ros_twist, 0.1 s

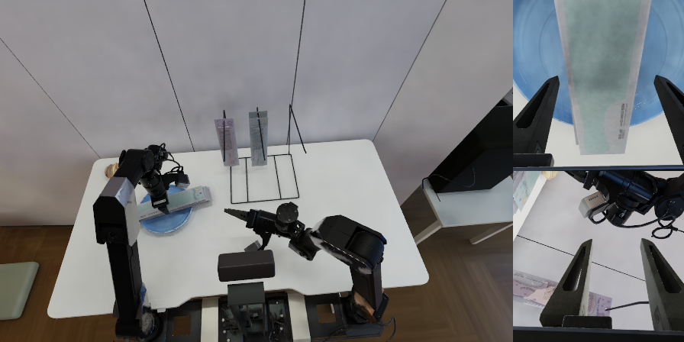R 262 46 175, 37 93 0, -42 17 89, 40. L 369 284 69, 1 0 -100, -96 -27 -1, 82. Camera -91 -18 903, 56 -3 -83, -7 -100 -2

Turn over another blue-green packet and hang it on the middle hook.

right_twist: {linear: {x: 0.012, y: 0.028, z: -0.003}, angular: {x: 0.00, y: 0.00, z: 0.00}}
right_gripper: {position: 0.040}
left_twist: {linear: {x: 0.004, y: -0.006, z: -0.012}, angular: {x: 0.00, y: 0.00, z: 0.00}}
left_gripper: {position: 0.082}
